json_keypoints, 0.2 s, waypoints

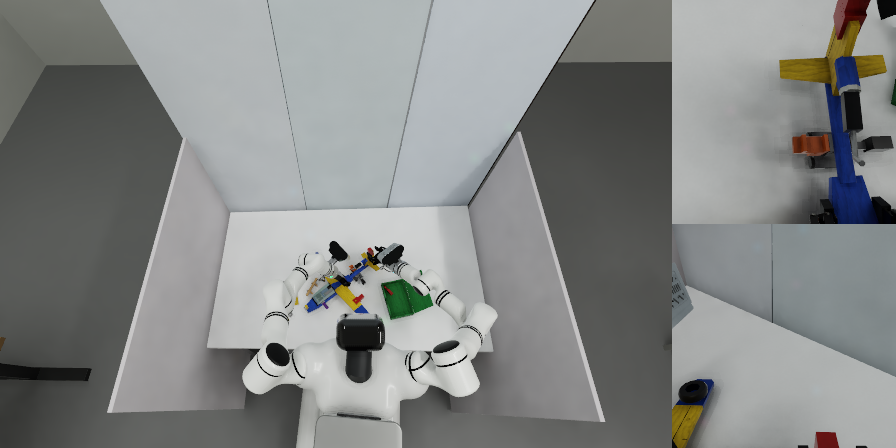R 482 -91 154, 62 45 -64, 61 -80 2, 37. L 395 29 52, 6 -38 -92, -80 -57 19, 38. Camera -90 41 1522, 46 2 -89, 0 -100 -2
{"right": {"points": [408.2, -145.0, 231.3, 465.1, -68.0, 153.5, 499.5, -113.3, 154.7]}, "left": {"points": [387.5, 75.0, 162.7, 371.6, 12.3, 57.5, 418.2, 45.9, 46.7]}}

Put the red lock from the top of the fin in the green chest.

{"right": {"points": [410.6, -140.6, 229.2, 467.5, -63.8, 151.6, 501.2, -107.7, 152.6]}, "left": {"points": [387.5, 74.9, 162.6, 386.9, 23.2, 53.9, 402.8, 34.7, 50.2]}}
